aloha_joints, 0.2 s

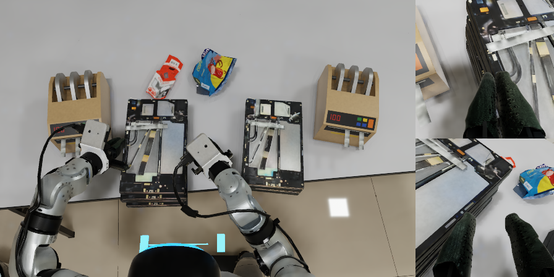R joints -28 -1 23 -27 -6 76 11, 350 1 140, 78 42 -46, 57 -79 25, 28. L joints -35 70 -15 -6 -80 58 5, 362 189 128, 70 -33 -64, -34 -93 11, 0. Camera 13 -7 944, 40 -2 -92, -2 -100 1
[-0.603, 1.223, -0.260, -0.111, -1.399, 1.015, 0.095, 0.00, -0.497, -0.019, 0.403, -0.471, -0.112, 1.324, 0.200, 0.38]

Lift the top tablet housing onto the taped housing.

[-0.287, 1.311, -0.058, -0.197, -1.413, 0.793, -0.025, 0.00, -0.494, -0.012, 0.407, -0.488, -0.121, 1.333, 0.185, 0.38]
